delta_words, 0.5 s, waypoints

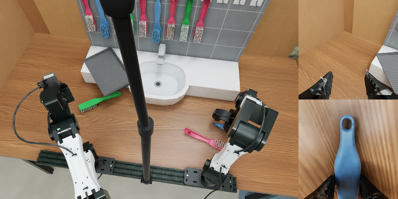R 373 967 417, -4 100 2, 41 0 91, 28. L -370 695 476, -44 26 86, 89 0 46, 45. Camera 981, 0 86 51, 100 0 0

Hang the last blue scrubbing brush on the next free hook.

R left 34 up 177 away 57 tipaway 22 cw 16 tipleft 13 close 5 L right 0 open 1
